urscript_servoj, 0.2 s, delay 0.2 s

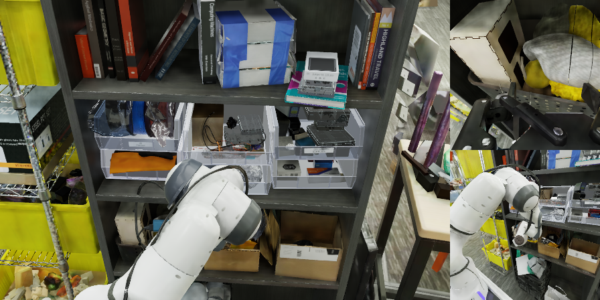R joints -42 48 39 -125 148 148 -7, 596 89 188, 74 42 -52, 37 -91 -20, 87. Camera -408 -273 1285, 82 12 -56, 15 -99 0
servoj([-0.7388, 0.8456, 0.6860, -2.1811, 2.5821, 2.5912, -0.1185])
rq_move(1)

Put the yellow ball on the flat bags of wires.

servoj([-0.6361, 0.9309, 0.6359, -2.0419, 2.5929, 2.6187, -0.1224])
rq_move(0)
